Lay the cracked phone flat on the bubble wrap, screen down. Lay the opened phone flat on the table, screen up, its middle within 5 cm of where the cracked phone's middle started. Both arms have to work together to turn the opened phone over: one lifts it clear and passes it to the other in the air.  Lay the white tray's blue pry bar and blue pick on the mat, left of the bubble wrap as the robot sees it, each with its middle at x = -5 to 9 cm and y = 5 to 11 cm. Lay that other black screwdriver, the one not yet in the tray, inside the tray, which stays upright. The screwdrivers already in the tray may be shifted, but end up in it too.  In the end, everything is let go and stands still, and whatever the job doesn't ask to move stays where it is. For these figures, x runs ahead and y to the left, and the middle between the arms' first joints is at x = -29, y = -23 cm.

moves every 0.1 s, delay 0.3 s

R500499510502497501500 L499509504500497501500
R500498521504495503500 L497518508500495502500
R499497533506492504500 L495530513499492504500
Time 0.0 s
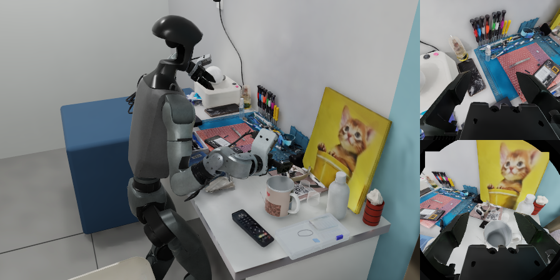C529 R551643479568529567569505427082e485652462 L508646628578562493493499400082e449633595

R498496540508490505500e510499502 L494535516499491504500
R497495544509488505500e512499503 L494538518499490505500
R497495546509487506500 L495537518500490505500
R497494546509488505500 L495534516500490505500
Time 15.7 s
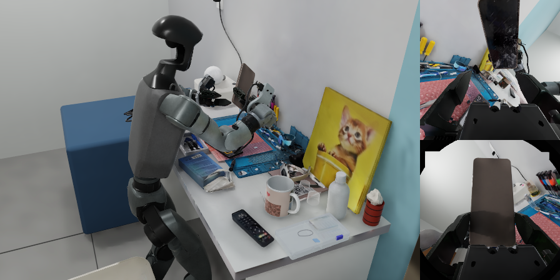C529 R530633570460500592567568529076e517639500 L518644582584492446452442434081e449655576

R508507477486497482490 L493533495520508510500
R509506477486497481490 L492532494520508509500
R509505478486496481490 L491531494520508509500
R511506477487497482490 L492526495520509508500
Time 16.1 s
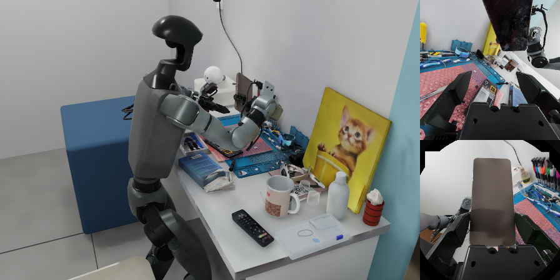C529 R531637562457526586578559521076e522634495 L516654579577513437450452428081e446652579

R511507476488497482490 L492521496521510507500
R512511474492498484490 L493517498521510507500e495486513
R512513473496498485490 L494515498521509507500e496485514
R512516471500498486490e497501466 L495513499520509507500
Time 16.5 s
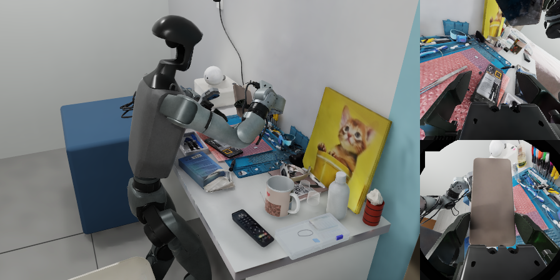C529 R533642553458550576587547517076e525630489 L514662576567534434444464425081e445649582

R513517470502498486490e495502463 L496512499519509506500
R512517471504497487490 L497510502520509506500
R510516474505496488490 L497509503521509507500
R511506483505498490490 L498506503515505505500
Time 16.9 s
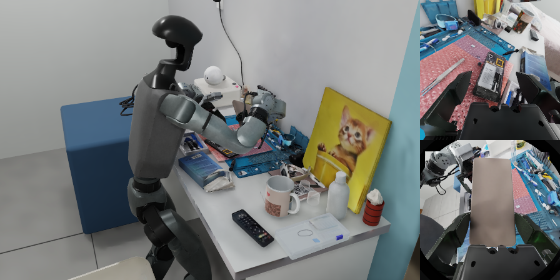C529 R535650542464562570592536516076e524630480 L512667574554554436436477427081e445645586

R513503485504499489490 L497506503514505505500
R513504485504499488490 L498506504515505504500
R513503485503500489490e495495483 L499505505514505503500
R514500488503500488490e496493484 L499506504514505504500
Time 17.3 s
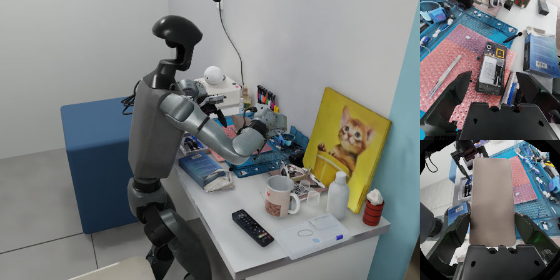C529 R534658534464563569593529523076e521632470 L511669572542570442429486431081e447641590

R512500490504499488490 L498506504517506505500
R510498494504499491490 L499504505514504504500
R511497494503500490490 L498505505512504503500
R513497493503500488490 L499505505512504503500
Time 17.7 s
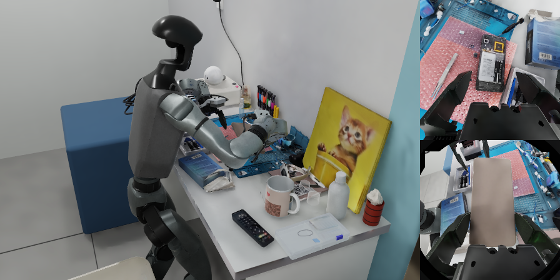C529 R535661530467566567594521525076e519631466 L510671572535579449423493436081e449638592

R513497494503501489490 L500503506510502502500
R514496495503500488490 L500502506506500501500
R514495495503500487490e498492491 L501501506503498499500
R514495495502501489490e499492491 L503499507503498498500
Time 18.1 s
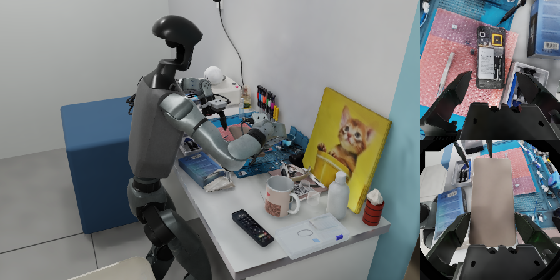C529 R535663528468567567594516529076e518631464 L509673571527586457419496441081e452636594

R511495495502500490490 L503498507503498498500
R510495497503499489490 L503498506503498498500
R511494496503500490490 L502498505502498498500
R513495496503500489490 L502499504
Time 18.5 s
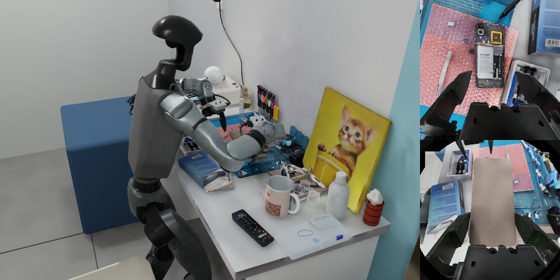C529 R535665526471570565594509531076e517630462 L509673571527587458419496441081e452636594

R513495496503500489490 L501499502
R513494496502501490490
R513493497502502493490
R513492499502503494490
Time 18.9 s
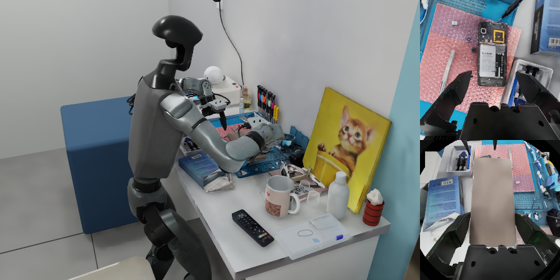C529 R535666525474571565594503535076e516630461 L509673572529587460420498440081e452635594

R513492499503503495490
R513492499502503495490
R513492499502503495490
R510493499502502496490
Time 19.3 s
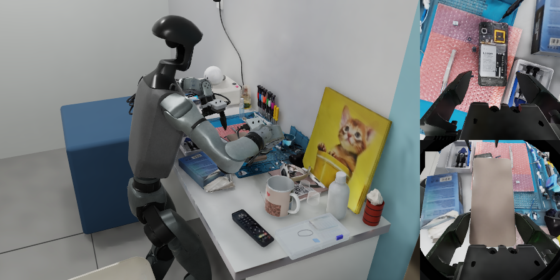C529 R535666525474572565593501536076e516630460 L510673573529587460420499440081e452635594

R507495499502502497490
R504497500
hold
hold
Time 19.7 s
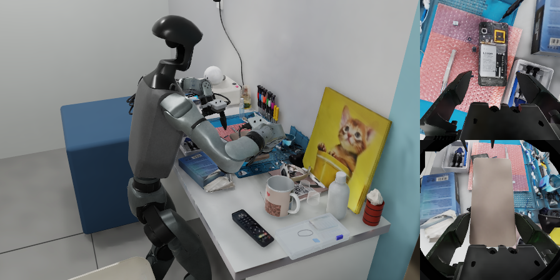C529 R538664524478571567594497534076e516630460 L510673573529587460420499440081e452635594

hold
L500504501
L500509501
L500514501
L499517501
L498516500
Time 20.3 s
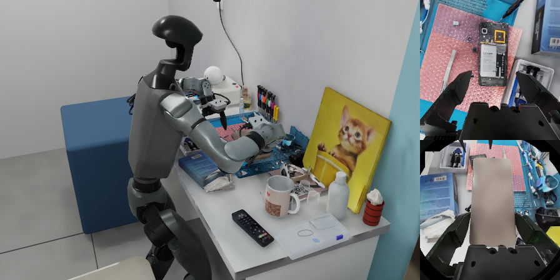C529 R538664524479571567594497533076e516630460 L510674573530587460420500440081e451636593

L498515500
L499513499
L499512498
L499511497
